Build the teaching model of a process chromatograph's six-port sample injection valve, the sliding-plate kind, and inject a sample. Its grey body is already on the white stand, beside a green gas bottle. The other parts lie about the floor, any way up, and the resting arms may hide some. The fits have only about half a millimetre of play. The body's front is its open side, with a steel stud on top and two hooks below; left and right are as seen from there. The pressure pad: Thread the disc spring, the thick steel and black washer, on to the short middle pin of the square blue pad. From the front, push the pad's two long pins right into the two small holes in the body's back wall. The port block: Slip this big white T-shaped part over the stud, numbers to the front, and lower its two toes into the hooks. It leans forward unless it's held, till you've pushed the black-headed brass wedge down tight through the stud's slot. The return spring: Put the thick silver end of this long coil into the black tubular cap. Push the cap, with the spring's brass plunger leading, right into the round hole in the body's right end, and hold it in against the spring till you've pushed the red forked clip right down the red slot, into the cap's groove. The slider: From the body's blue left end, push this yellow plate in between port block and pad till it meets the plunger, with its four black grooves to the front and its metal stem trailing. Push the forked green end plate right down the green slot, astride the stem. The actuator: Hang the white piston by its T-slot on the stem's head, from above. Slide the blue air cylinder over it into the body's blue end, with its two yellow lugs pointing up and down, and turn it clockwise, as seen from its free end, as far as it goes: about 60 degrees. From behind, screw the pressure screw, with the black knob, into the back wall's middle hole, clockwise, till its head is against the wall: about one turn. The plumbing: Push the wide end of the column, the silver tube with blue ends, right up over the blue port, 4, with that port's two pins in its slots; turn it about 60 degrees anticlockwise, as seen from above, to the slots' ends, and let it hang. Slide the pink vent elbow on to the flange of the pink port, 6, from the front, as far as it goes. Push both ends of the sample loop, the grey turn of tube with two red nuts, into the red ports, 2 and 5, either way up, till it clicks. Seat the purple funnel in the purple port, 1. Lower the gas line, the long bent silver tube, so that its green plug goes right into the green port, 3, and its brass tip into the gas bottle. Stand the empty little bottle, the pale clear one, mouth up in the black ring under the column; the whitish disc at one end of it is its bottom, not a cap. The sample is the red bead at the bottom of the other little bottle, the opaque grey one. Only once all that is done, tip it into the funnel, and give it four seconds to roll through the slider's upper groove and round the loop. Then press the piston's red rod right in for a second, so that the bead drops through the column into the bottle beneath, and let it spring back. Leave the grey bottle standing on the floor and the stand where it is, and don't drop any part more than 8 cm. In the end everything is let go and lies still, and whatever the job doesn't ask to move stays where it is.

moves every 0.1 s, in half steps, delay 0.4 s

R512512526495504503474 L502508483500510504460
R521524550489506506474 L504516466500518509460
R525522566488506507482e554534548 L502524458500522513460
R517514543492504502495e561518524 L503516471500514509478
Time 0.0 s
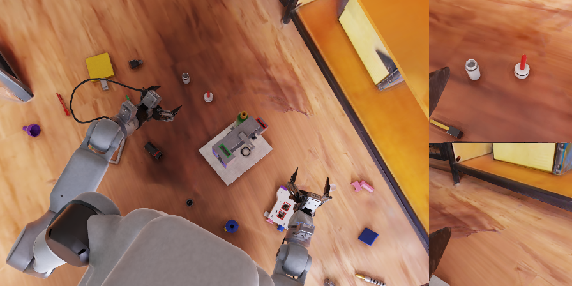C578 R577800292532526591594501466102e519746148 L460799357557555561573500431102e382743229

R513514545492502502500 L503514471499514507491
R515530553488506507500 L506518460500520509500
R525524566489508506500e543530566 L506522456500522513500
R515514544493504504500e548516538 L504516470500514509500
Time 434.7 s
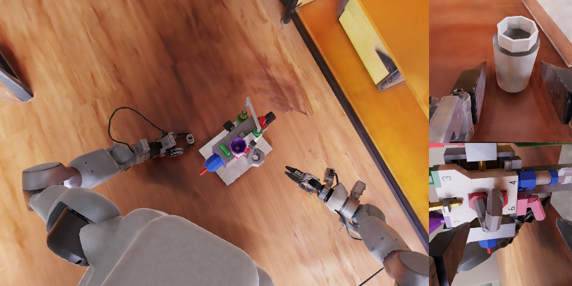C578 R554806293419517555514598490075e605713212 L474855331582547533538499407045e382741270

L503494501
L503494501
L503494501
L503494501
L503494501
L503496501
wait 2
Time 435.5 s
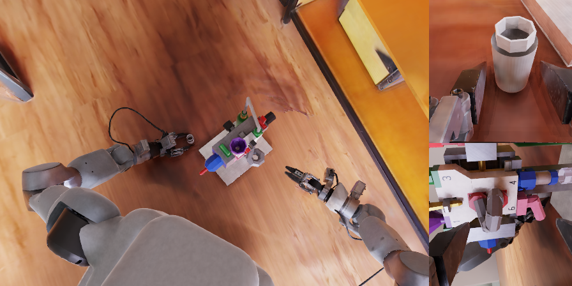C578 R554806293419517555514598490075e605713212 L474855330582547533538499407045e382741270

hold
L489492497
L478486494
L460468476501506502500
L450448463501512502500
L475444454505524504500e445446496
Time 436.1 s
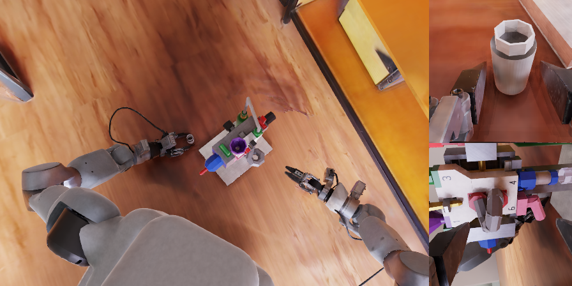C578 R554806293419517555514598490075e605713212 L474854330582546533538499407045e381740270

L512444450506532506500e461454503
L530440454507534505500
L523440455508536507500
L522444449507536508460
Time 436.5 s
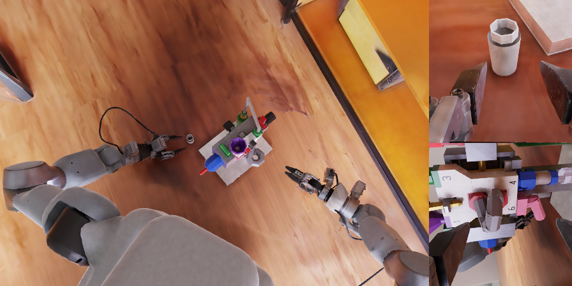C578 R554806293419517555514598490075e605713212 L466848324583548528531501405045e373733270

L522442449506536506460
L523436446506536506468
L521436443507536508487
L525430436507536505500e482452517
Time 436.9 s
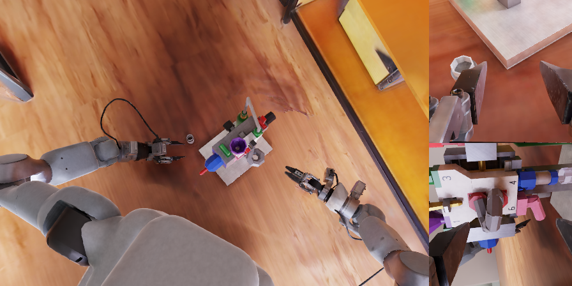C578 R554806293419517555514598490075e605713212 L468837314585552509506507400039e366723274

L528428435507536505500e485454515
L526436443507536508500
L524442448507536508500
L526448461508536507500
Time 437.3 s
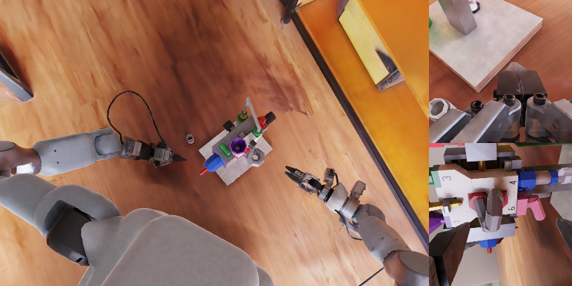C578 R554806293419517555514598490075e605713212 L471826303581558490480511403000e362712279

L527454462507536505500
L534454470509534504500
L538454474510534506500
L529466486505520502500
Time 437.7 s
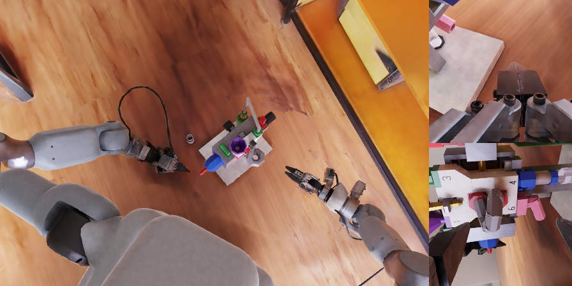C578 R554806293419517555514598490075e605713212 L475815291572564472454513412000e360706283

L516484500502506499500
hold
hold
hold
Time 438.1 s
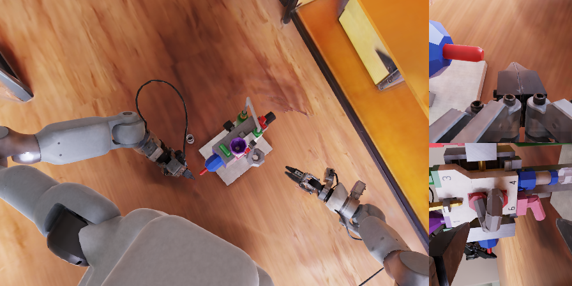C578 R554806293419517555514598490075e605713212 L480807285560569460434515426000e363707286

hold
L507500505
L514498508
L515496510
L513498511
L513498511
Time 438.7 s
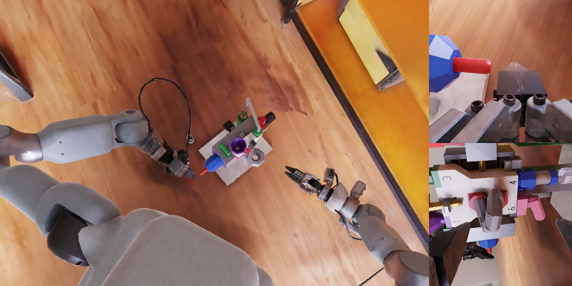C578 R554806293419517555514598490075e605713212 L481806285560569459433515427000e363708286

L510498510
L510498510
L511498512
L515496515
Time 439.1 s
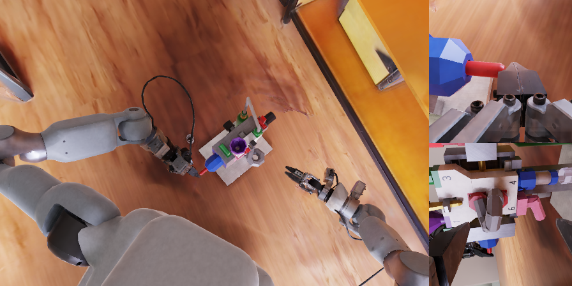C578 R554806293419517555514598490075e605713212 L484805286559569459433514427000e365711287

L517494518
L521494523
L525492525503498496500
L526492527503496496500
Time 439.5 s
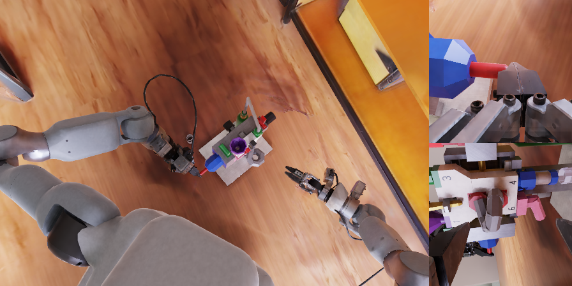C578 R554806293419517555514598490075e605713212 L485806286558570458432513428000e366712287

L524492528503496496500
L523492526
L526492527504498495500
L522492524504496495500
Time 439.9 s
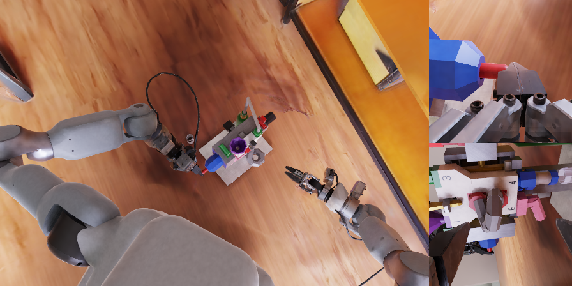C578 R554806293419517555514598490075e605713212 L487806288558569458432513428000e367714288

L520492523
L521492525
L523492526
L522492524
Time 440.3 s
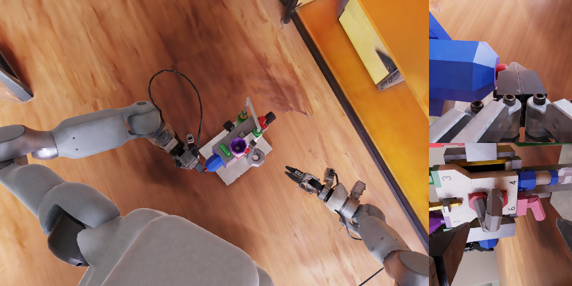C578 R554806293419517555514598490075e605713212 L489806289558569457432513428000e369717288

L521490525503496496500
L521488525504496495500
L521488525504496495500
L521488525504496495500
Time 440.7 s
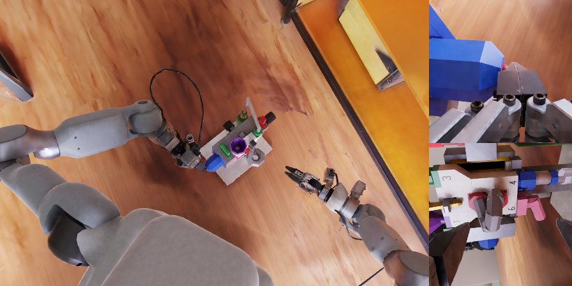C578 R554806293419517555514598490075e605713212 L490806290558569457432512428000e370717289

L521488525506496494500
L521490525506494494500
L521488525505494493500
L521488525503496494500
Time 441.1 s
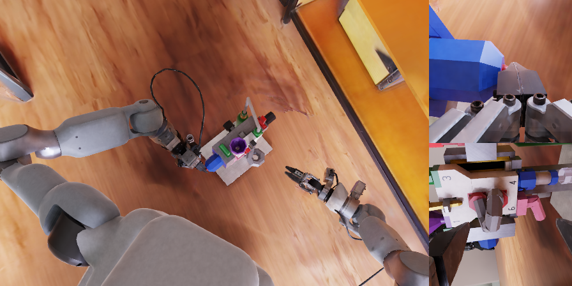C578 R554806293419517555514598490075e605713212 L490806290557570456431511428000e370718289

L521488525504496495500
L521488525506494494500
L521488525506494494500
L521488525506496494500
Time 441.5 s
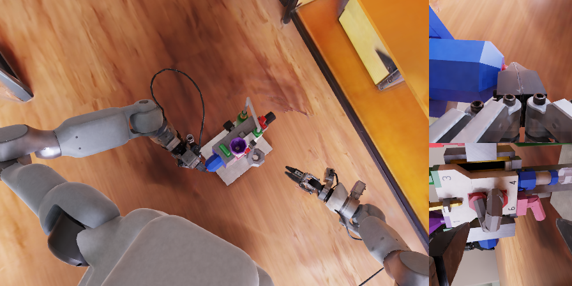C578 R554806293419517555514598490075e605713212 L490806290557569456431512428000e370718289

L521488525504496495500
L521488525503496494500
L521488525505494493500
L521488525506494494500
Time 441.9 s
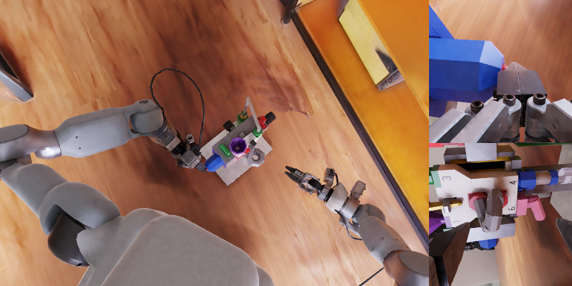C578 R554806293419517555514598490075e605713212 L490806290557570457431512428000e370718289

L521488525504494495500
L521488525504496495500
L521488525506496494500
L521488525506496494500
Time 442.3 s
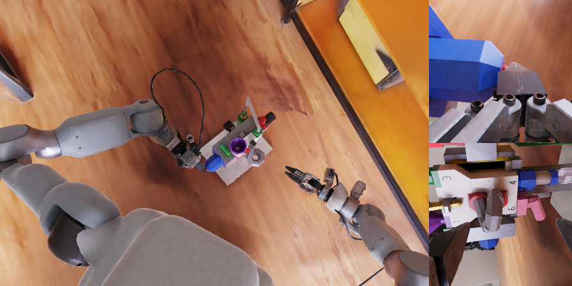C578 R554806293419517555514598490075e605713212 L490806290557569456431512428000e370718289

L521488525505494493500
L512488518503494494500
L504490511504494495500
L497490506504496495500
